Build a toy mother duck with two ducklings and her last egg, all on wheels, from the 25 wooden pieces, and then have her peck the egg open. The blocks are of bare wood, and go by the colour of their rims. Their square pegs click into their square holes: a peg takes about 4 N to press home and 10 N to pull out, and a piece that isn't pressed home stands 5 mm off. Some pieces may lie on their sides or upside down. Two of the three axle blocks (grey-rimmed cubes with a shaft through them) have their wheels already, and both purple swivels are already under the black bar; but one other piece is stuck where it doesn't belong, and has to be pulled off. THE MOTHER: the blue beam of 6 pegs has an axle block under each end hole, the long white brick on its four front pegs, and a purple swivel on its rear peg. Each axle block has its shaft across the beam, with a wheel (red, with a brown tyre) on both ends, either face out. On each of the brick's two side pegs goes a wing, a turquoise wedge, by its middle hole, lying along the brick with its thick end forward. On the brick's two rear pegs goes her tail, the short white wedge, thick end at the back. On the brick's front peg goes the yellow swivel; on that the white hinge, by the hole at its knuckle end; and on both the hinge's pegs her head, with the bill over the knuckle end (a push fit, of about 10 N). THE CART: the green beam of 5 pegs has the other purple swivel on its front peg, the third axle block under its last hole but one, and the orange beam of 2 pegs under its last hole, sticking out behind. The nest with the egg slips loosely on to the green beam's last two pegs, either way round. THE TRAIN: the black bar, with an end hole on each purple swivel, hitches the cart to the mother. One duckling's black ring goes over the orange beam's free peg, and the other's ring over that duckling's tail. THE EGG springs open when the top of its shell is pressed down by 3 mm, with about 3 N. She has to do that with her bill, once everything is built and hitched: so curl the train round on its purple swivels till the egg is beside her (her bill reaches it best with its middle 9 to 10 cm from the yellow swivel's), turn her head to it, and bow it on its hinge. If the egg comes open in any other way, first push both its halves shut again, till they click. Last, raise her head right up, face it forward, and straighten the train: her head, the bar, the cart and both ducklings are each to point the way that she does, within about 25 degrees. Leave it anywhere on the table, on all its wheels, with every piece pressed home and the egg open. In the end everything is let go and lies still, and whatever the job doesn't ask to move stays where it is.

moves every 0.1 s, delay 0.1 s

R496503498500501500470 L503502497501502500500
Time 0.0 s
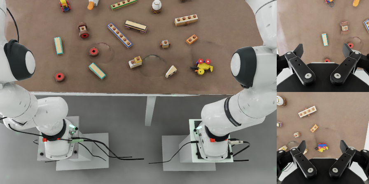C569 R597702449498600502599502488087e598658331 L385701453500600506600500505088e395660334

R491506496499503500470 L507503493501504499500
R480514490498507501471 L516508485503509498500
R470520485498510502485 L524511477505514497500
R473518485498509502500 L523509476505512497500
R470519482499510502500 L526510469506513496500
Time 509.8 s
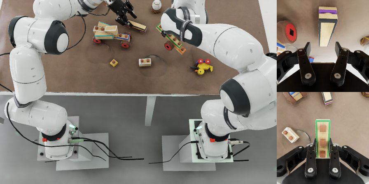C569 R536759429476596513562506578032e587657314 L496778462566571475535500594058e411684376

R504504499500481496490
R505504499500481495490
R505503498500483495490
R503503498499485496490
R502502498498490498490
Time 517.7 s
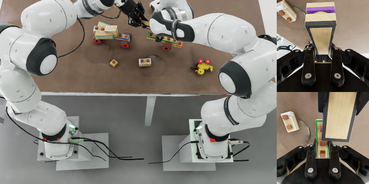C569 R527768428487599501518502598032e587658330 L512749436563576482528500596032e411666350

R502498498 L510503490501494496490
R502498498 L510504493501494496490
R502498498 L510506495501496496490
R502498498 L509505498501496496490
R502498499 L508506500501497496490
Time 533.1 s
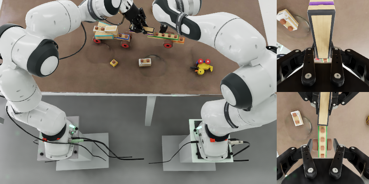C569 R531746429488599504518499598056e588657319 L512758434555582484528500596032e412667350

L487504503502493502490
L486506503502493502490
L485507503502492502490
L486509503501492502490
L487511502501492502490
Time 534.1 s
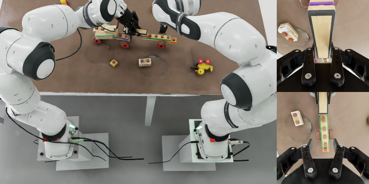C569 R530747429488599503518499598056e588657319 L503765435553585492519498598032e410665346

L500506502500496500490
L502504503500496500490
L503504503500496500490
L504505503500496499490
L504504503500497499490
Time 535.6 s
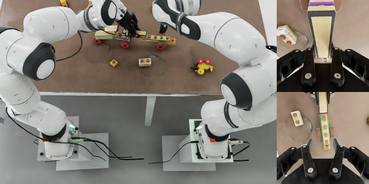C569 R530747429488599503517499598056e588657319 L503768435553585494515497599032e410665346

L500502502
L500502502
L500501502
L501500502
L501500502
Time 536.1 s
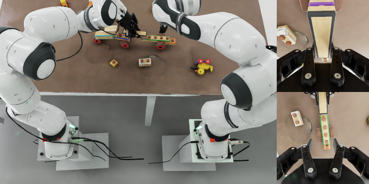C569 R530747429488599503518499598056e588657319 L503768435553585494515497599032e411665347

L501499502
L501499502
L501499501
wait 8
L500500499499501499490
L500500499499502498490
L500500498499502497490
L500500498499503496490
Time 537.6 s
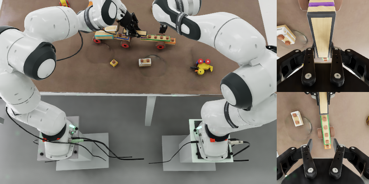C569 R530746429488599503518499598056e588657319 L503768436553584494515497599032e411665347

L499500497498503496490
L498500497498504496490
L498501498498503498490
L498501499
hold
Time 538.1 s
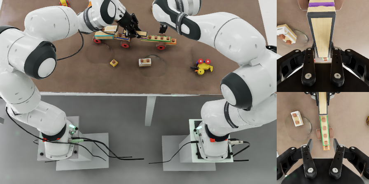C569 R530746429488599503518499598056e588657319 L504769435556582492517498599032e411665348

hold
L498500499
L498500499
hold
hold
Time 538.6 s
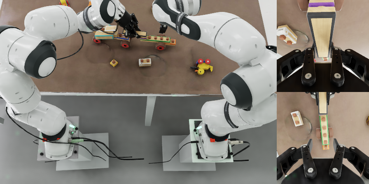C569 R530746429488599503518499598056e588657319 L503769435556582491518499598032e411666348

hold
L502500499
hold
hold
L500501500
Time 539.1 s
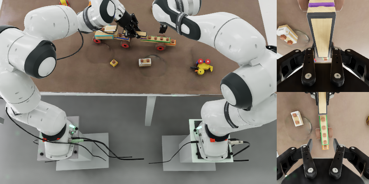C569 R530746429488599503518499598056e588657319 L503769435556582490518499598032e411666348

hold
L500502500
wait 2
L500501501
L500501501
L500502501
L500502501
L500502501
L500502501
L500503501
L499503501
L499504501
L499504501
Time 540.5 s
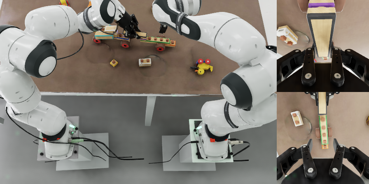C569 R530746429488599503518499598056e588657319 L504770435557582490519500598032e411666349

L499503501
L499503501
L499502501
L499502501
L499502501
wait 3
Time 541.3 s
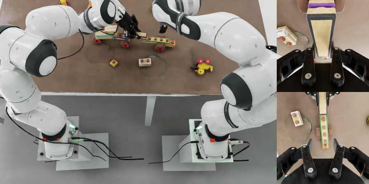C569 R530746429488599503518499598056e588657319 L504771435557582490518499598032e411666349

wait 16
L499501499
L499504498
L499506498
L498509498
L498510498
L498512497499501501490
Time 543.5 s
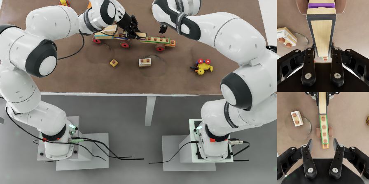C569 R530746429488599503518499598056e588657319 L503772435557582491518499598032e411666349

L498514497
L498516497
L498518497
L497521496
L497523496498501502490
L497524496497501502490
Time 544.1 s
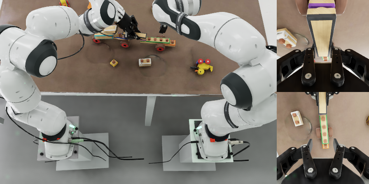C569 R530746429488599503518499598056e588657319 L503772435557582491518498598032e411666349

L498523496497501502490
L498523496497501502490
L498523496497501502490
L498523496497501502490
L498523496497501502490
L498523496497501502490
L498523496497501502490
L498523496497501502490
R506500499 L499511498499500501490
R512499499500502500500 L500499500500500500490
R526498499500504500500
R539497498500506500500
R536497495500505500500
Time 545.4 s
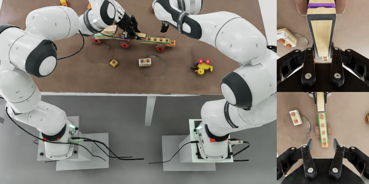C569 R533746430488599503520499598056e588657319 L503772435557582491518498598032e411666349

R542496492501506500500 L499502500500500500524
R546494489501506500500 L499502500500500500524
R550493487502506500500 L499502500500500500524
R554492487502507500500 L498499501500500500516
R554492486502507500500 L497495502
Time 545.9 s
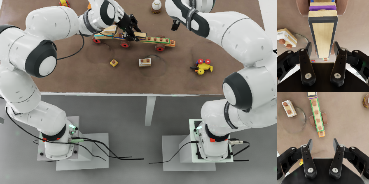C569 R548745432489599504530500596056e590657316 L503772435557582491518498598054e411666349

R552493486501507501500 L497492502
R552494486501507501500 L493485502
R552494487501507501500 L489478501
R550495487501506501500 L486473501
R550494487502506501500 L482468499
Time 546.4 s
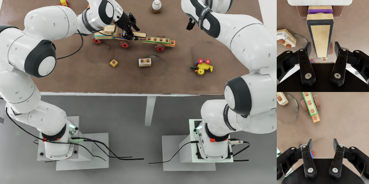C569 R567743431490599505540500592056e591657311 L501770436557581492517497599056e410665348

R551494487502507501500 L478465499
R550494487502507500500 L476465498
R551494487501507500500 L474467499
R552494487501506500500 L472468500500502503500
R551495487501506499500 L471471501500503504500
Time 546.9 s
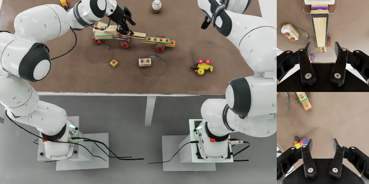C569 R584742431489599506550500586056e592657308 L495759437560580493516497599056e407663343

R551495488502506499500 L466477505502505506500
R550495487502506499500 L462481509503507508500
R549494487502506499500 L460485512503508509500
R545494487501505500500 L457491517504511510500
R540494487501504500500 L454495521506512511500
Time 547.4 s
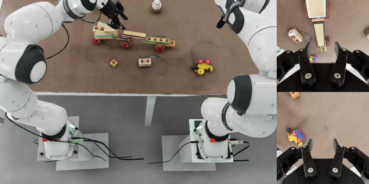C569 R603740430490599507559500581056e593657307 L485753440556583493521494598056e404662340

R537494488501504500500 L452499524506514512500
R525494489 L464501519504511510500
R518494491 L465503520504511510500
R512494492501500499500 L463506524505512511500
R512494492 L457508528505513513500
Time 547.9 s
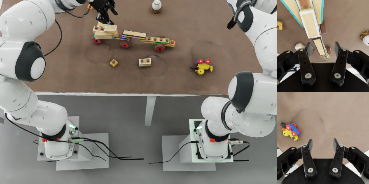C569 R614740429490599508565500576056e593657307 L471752446547588494534489593056e402662341

R510494492 L464507524503510511500
R508494493 L463506526504510511500
R505494493 L461507527504512512500
R503494493 L455507529505513513500
R502495493 L463506525504510511500
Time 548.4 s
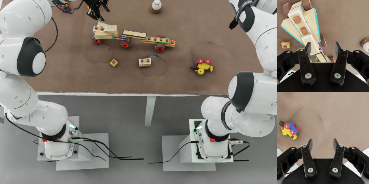C569 R616740429491599508565500576056e593657307 L459753454537593496547485587056e402663344

R502495493 L461505526504510511500
R502495493 L459505527504511512500
R501496494 L454505530505513514500
R499498496 L462504525504510512500
R498500498 L461504526504510512500
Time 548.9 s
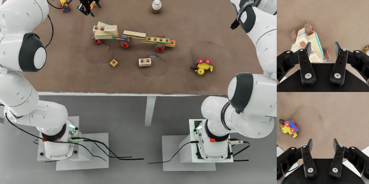C569 R617738427491599509564499577056e593657306 L446755461527596499559484579056e401664348

R497503499 L458504527504511512500
R498504499 L452504530505512513500
R499504499 L461503526504509511500
R499502500 L460503528505510512500
L458503530506511513500
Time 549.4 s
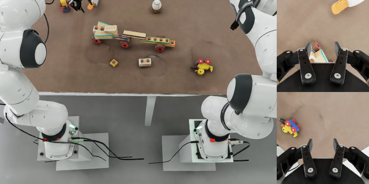C569 R617739427491599508564499577056e592657306 L433756468519598502570485570056e400665351

R499499502 L453503534507512514500
R499499502 L461503529506509511500
R499499502 L460504530506509512500
R499500502 L458505532507510513500
R499500502 L453506535508512514500
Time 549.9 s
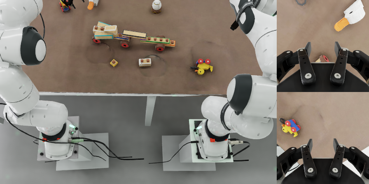C569 R617738427492599508564499577056e592658305 L421756475510599508580488559056e399666353

R499501502 L461505530506509511500
L459507530506509511500
L458508531506509512500
L457508532507510513500
L463507529506509512500
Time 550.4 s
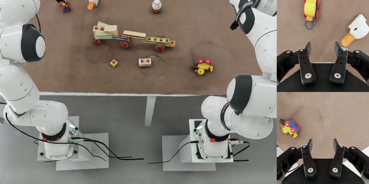C569 R617739427491599509564499577056e592658305 L408759483502599515587491548056e397667356

L468508526505507511500
L472508524504506509500
L475508522503505509500
L477508521503505508500
L479506519503504508500
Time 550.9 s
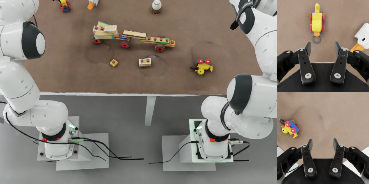C569 R617739427491599509564499577056e592658305 L400762488497598520591494541056e396669359

L481505518503503507500
L484503516502502507500
L485504515502502506500
L486505515502502506500
L486507515502502506500
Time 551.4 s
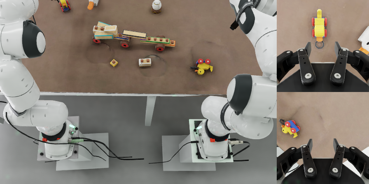C569 R617739427491599509564499577056e592658305 L398764490496597522592496538056e396670360

L486506514501501506500
L488505513501501506500
L489502512501501506500
L489500512501501506500
L490499512501501505500
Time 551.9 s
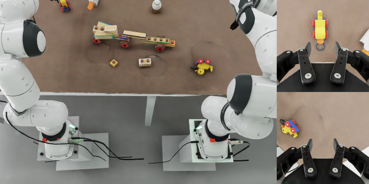C569 R617739427491599509564499577056e592658305 L397766491495597522593496537056e396670361

L490499512501501505500
L492500511501500504500
L495501508501500503500
L498501504
hold
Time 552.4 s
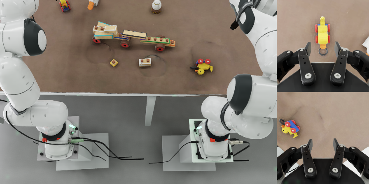C569 R617739427491599509564499577056e592658305 L394766494491597524593500536056e396671363

L502499499
L502499498
L501499498
L500499498
L499499498
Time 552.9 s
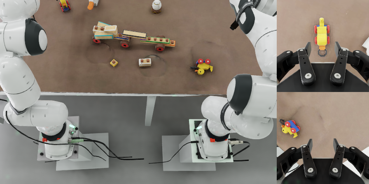C569 R617739427491599509564499577056e592658305 L394766495491597524593500536056e396672364

L499499497
L500499497
L500499497
L500499497
L500499497
L500499497
L500499497
L500499497
L500499497
L500499498
L500499498
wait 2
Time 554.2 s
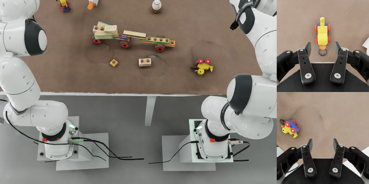C569 R617739427491599509564499577056e592658305 L394766494491597524593500536056e396671363

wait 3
L500503502
L500506502
L499512504
L498517506500499500500
L498518507
L497519508
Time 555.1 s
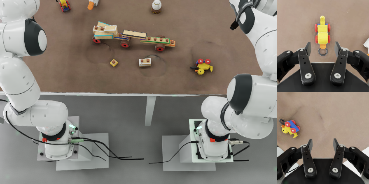C569 R617739427491599509564499577056e592657306 L394767493491597524593500537056e396671363

L497518510
L497518511
L497517511
L497516511
L496515511
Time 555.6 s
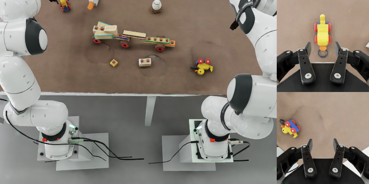C569 R617739427491599509564499577056e592657306 L394771494491597524593500537056e396672364

L496515511
L496513511
L497511510
L497509510
L497507509
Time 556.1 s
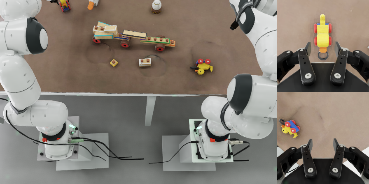C569 R617739427491599509564499577056e592657306 L394774494491597524593500537056e396673366

L497507509
L497507509
L498506509
L498504509
L499502507500500500460
L500500504500500500460
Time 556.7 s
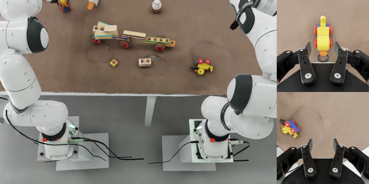C569 R617739427491599509564499577056e592657306 L393776496491597524593500537055e396674367

L500499501500500500460
L501498499499500500463
L501498498499500500473
L501498497499500500473
L501498497499500500473
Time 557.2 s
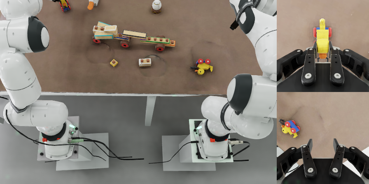C569 R617739427491599509564499577056e592657306 L393776497491597524593500537027e396675369

L501498497
L501498497
L501498498
L501499498
L501499498
L501499498
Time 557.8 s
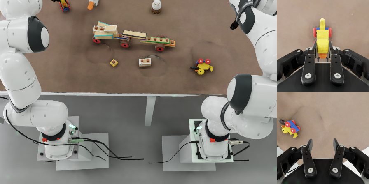C569 R617739427491599509564499577056e592657306 L393775497490597524593500537027e396675368

L501499498
L501499498
L501499499
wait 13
L500496499
L500492499
L500481499
L500470499
L501459500
L501451501
L509453499500503500490
